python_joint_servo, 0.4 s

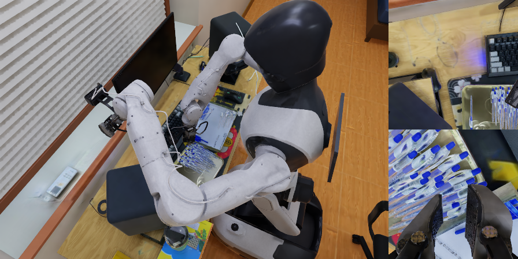R joints 26 -90 -47 -88 45 10 37, 373 29 77, 0 19 -98, 77 -63 -12, 19. L joints -31 -40 -1 -89 -5 31 -74, 559 243 439, 57 -8 -82, -14 -99 0, 120. Camera 78 581 1132, 24 -50 -83, -91 -42 -1
right.servo_j([0.458, -1.573, -0.828, -1.537, 0.787, 0.177, 0.650])
right.gripper.move(0.019)
left.servo_j([-0.537, -0.693, -0.010, -1.552, -0.096, 0.537, -1.291])
left.gripper.move(0.120)

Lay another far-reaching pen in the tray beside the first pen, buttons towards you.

right.servo_j([0.474, -1.568, -0.850, -1.531, 0.744, 0.129, 0.667])
right.gripper.move(0.020)
